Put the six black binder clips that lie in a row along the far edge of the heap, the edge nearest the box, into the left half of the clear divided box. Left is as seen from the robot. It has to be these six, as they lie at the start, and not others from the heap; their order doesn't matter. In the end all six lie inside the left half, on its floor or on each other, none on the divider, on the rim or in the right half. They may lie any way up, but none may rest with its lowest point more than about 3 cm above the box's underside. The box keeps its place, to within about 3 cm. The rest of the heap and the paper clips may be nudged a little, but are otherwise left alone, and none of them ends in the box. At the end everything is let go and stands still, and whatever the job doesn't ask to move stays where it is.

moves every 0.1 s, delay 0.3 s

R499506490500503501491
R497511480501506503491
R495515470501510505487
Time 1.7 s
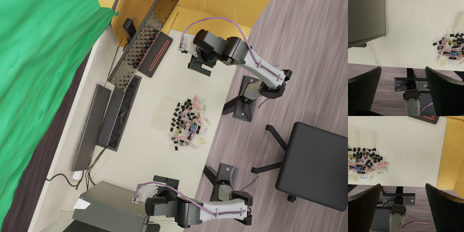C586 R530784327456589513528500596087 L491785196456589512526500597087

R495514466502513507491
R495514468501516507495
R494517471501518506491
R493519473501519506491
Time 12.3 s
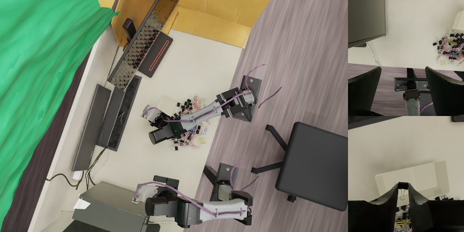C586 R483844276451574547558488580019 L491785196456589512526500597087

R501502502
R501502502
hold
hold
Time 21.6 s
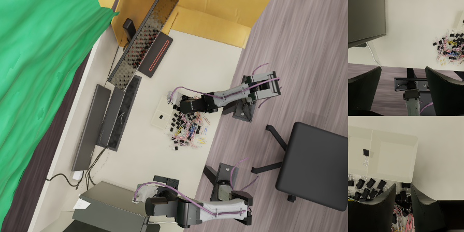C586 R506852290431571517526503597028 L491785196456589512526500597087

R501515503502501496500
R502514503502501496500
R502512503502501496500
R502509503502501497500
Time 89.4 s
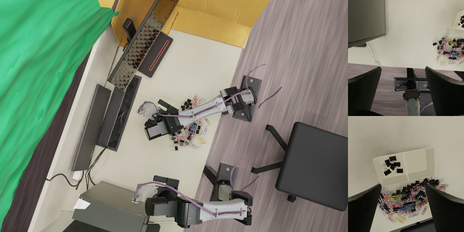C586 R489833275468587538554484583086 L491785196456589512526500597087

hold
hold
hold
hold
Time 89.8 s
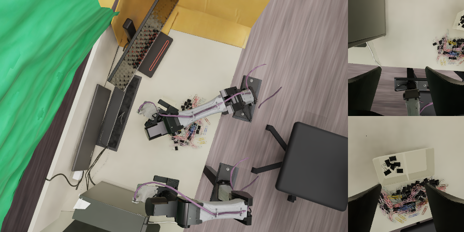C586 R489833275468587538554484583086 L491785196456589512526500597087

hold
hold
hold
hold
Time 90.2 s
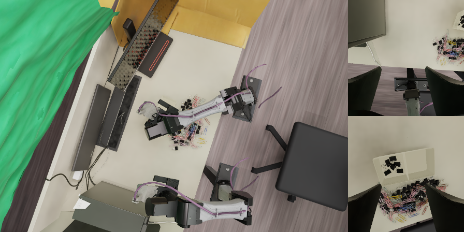C586 R489833275468587538554484583086 L491785196456589512526500597087

done
